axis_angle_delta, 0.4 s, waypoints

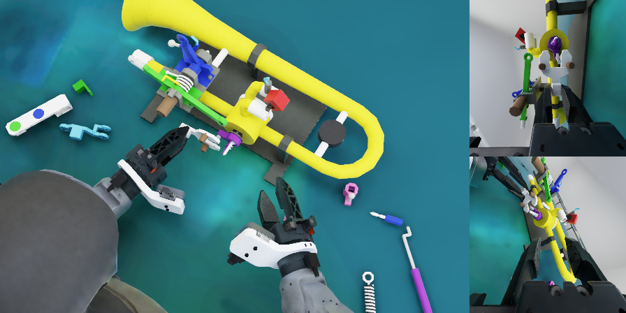R 272 -118 114, 78 61 -15, 45 -39 80, 36. L 316 43 73, 92 -38 1, 1 1 -100, 13. Camera 6 -175 949, 33 14 -93, 40 -92 0

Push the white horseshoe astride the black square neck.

right position: 0.0 0.0 0.0; rotation: 0.78 0.63 -0.05 0.1; gripper: 3.7
left position: 1.2 -0.1 0.0; rotation: -0.56 0.75 0.34 0.5; gripper: 0.0
